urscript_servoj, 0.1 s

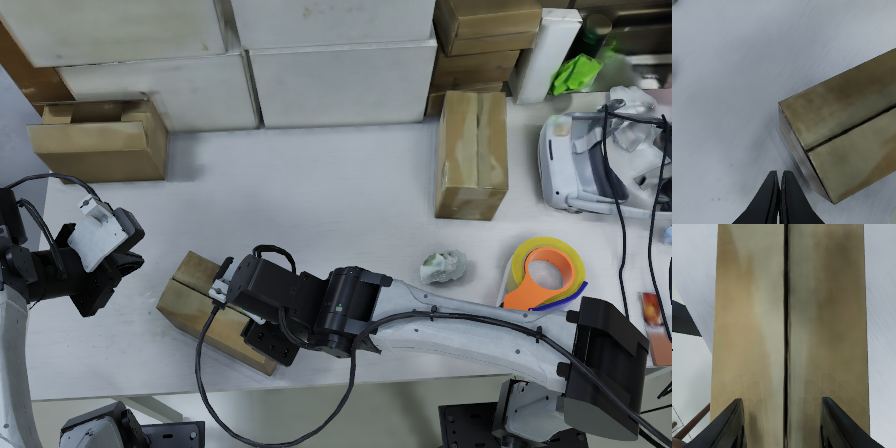R joints 69 88 69 -42 2 8, 145 73 149, 22 45 -86, 87 -49 -3, 38. L joints 17 64 58 -70 40 67, 225 237 189, 37 -56 -74, -82 -57 2, 4. Camera -85 -13 990, 40 -3 -92, -6 -100 0
servoj([1.1964, 1.5286, 1.2109, -0.7296, 0.0396, 0.1340]) # right
rq_move(155) # right
servoj([0.2957, 1.1165, 1.0134, -1.2237, 0.6922, 1.1707]) # left
rq_move(245) # left

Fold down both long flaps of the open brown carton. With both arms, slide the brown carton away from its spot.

servoj([1.1202, 1.4435, 1.1407, -0.6900, -0.0761, 0.1382]) # right
rq_move(77) # right
rq_move(247) # left
